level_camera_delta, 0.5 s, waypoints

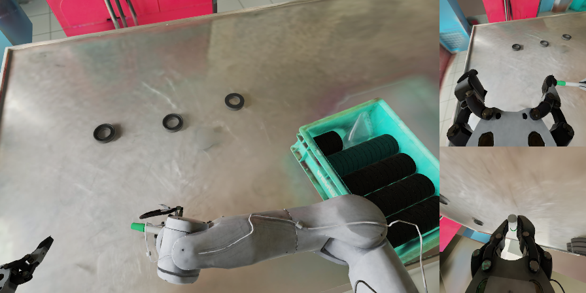R -139 715 152, -29 91 31, -15 27 -95, 17. L -421 578 114, -2 24 97, 100 1 2, 120. Camera 791, 0 87 50, 100 0 0

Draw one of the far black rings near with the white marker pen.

R529485571521480477483
